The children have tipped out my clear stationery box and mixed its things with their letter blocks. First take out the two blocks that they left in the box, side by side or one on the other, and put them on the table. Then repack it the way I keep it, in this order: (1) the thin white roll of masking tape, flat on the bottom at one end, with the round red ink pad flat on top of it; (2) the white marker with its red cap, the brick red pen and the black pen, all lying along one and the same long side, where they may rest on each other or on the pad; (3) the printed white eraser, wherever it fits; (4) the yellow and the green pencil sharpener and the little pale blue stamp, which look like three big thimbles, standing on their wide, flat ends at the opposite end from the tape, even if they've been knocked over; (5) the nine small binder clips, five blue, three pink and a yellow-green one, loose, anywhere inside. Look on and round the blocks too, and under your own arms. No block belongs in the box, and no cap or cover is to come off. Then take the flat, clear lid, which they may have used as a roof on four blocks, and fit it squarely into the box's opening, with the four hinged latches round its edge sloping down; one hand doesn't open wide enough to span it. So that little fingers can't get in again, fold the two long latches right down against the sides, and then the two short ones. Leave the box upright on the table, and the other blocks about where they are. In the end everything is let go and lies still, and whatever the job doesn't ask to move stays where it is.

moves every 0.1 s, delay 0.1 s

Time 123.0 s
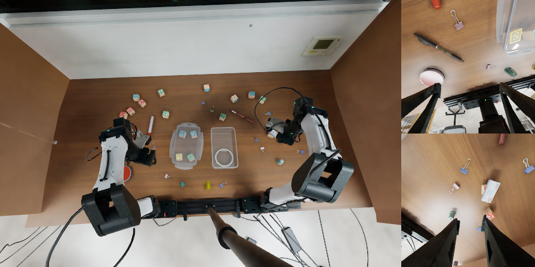C569 R594699324499600500551500586036 L436699294509599489599489487095

L457493490499488506500
L459494490498488506500
L459494490497488506500
L458494489497487506500
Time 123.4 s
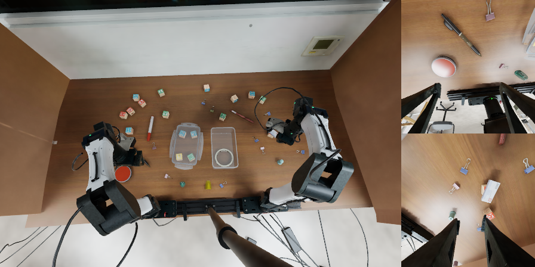C569 R594699324499600500551500586036 L423699291507599487600493504095

L459494489498488506500
L463505487497489506500
L467515487497490506500
L471521486496490505500
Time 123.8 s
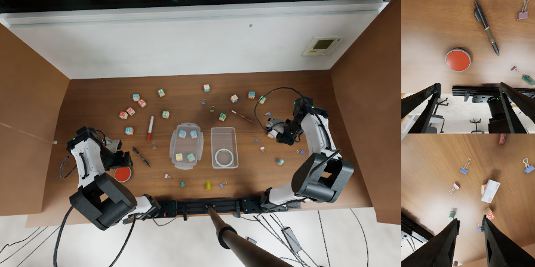C569 R594699324499600500551500586036 L412700288506599485598497518095

L483515487496493502500
L495517488496497501500
L499519492
L502521491
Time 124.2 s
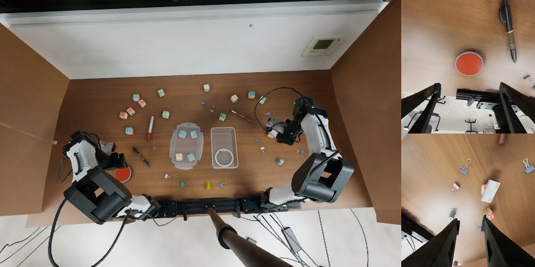C569 R594699324499600500551500586036 L405706287503599484597501524095

L503519491
L503515491
L502511492
L502510492
